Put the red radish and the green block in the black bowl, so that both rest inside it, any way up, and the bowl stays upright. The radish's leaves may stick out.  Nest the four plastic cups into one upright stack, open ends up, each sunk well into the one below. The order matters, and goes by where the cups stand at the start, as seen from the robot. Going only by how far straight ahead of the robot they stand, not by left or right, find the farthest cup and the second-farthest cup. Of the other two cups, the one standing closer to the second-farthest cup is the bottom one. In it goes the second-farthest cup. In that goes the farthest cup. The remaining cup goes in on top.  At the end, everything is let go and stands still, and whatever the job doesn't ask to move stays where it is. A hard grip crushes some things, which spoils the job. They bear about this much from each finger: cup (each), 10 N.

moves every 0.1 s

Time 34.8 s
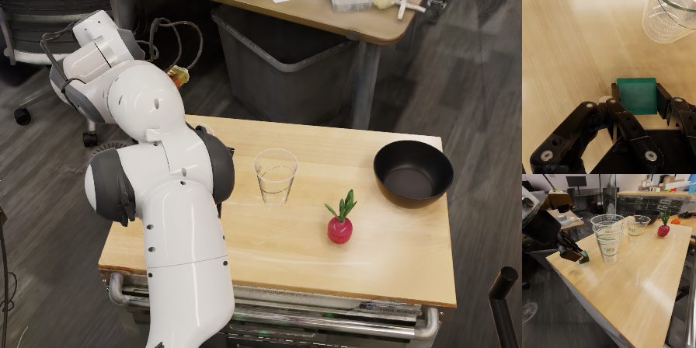C549 R451749490543587475449501414040e463663399

R501423497
R501407495
R501401494
R501401494
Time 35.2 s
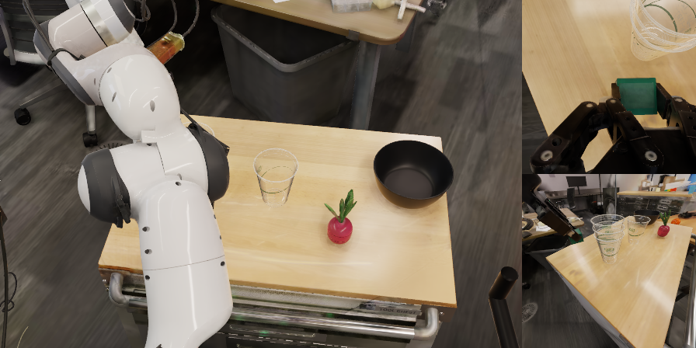C549 R451723490544586475449501414040e461662397

R505415495
R508430496
R523459495499500501490
R532481496
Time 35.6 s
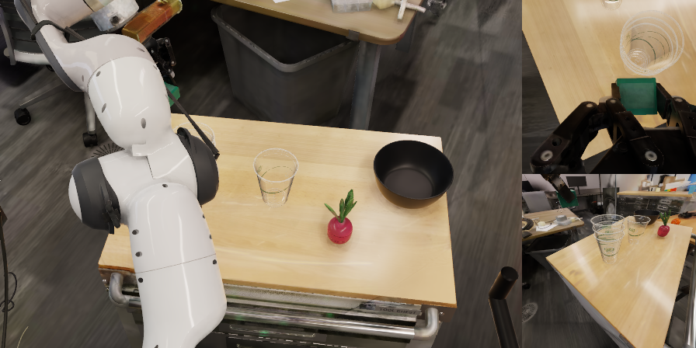C549 R452704489544586476449502414040e457665398

R534495495e527455485
R554504489498500501490e542430472
R570506480498500502490
R584507469497502502490
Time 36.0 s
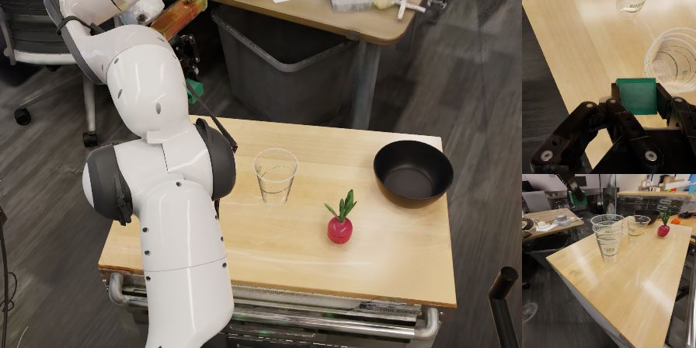C549 R468704493544587478447505415040e466657396

R591511456495502502490
R590523447493502502490
R586532444492501502490
R583531447494501502490
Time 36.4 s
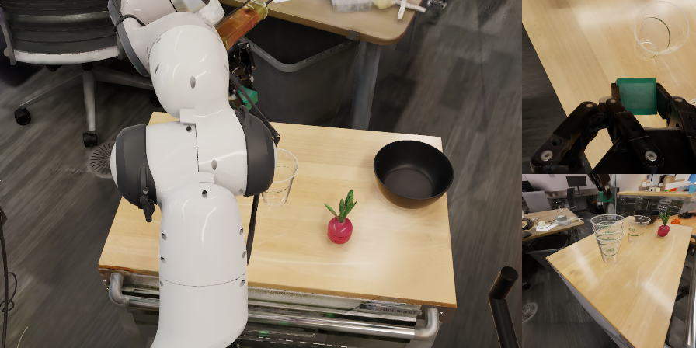C549 R496709488544586474444503417040e479642388

R582524452496501503490
R581516455498501503490
R580513458500501503490
R579512461500501503490
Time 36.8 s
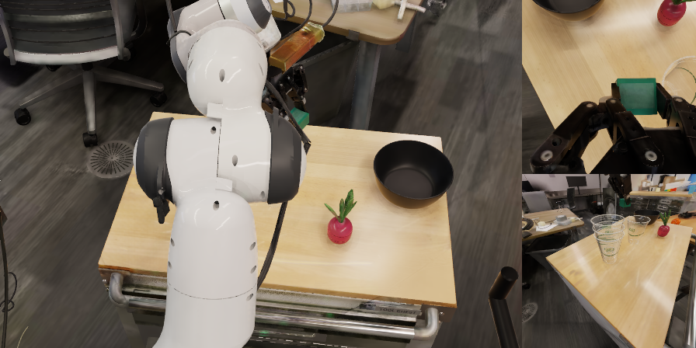C549 R523716480543585470441501419040e488637383

R579513463500501503490
R579513465500500503490
R579514467500500503490
R579514468501500502490
